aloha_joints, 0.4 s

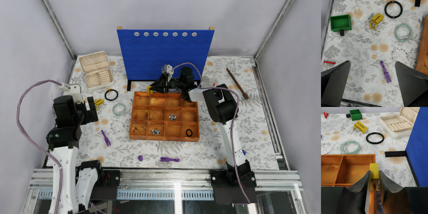R joints 25 139 85 50 -63 -3, 448 69 102, 4 100 -1, 100 -4 -1, 14. L joints 8 41 50 -45 0 1, 227 345 229, 80 14 -58, 16 -99 -2, 80. Camera -176 25 981, 50 0 -87, 0 -100 0
[0.135, 0.717, 0.869, -0.782, -0.001, 0.009, 0.86, 0.436, 2.428, 1.489, 0.872, -1.102, -0.046, 0.16]

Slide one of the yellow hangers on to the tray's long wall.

[0.135, 0.717, 0.869, -0.782, -0.001, 0.009, 0.86, 0.436, 2.457, 1.476, 0.915, -1.095, -0.051, 0.00]
